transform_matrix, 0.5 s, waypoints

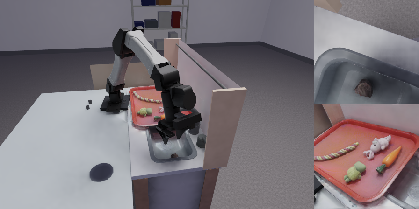R 268 -353 42, 17 -26 -95, -89 -45 -4, 54. Camera 193 -913 524, 3 86 -51, 100 -4 0
matrix: 0.418 -0.892 0.170 0.268 -0.856 -0.450 -0.256 -0.353 0.305 -0.039 -0.952 0.042; gripper: 0.054

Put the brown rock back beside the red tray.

matrix: 0.278 -0.942 0.188 0.284 -0.849 -0.332 -0.412 -0.360 0.450 -0.045 -0.892 -0.041; gripper: 0.055
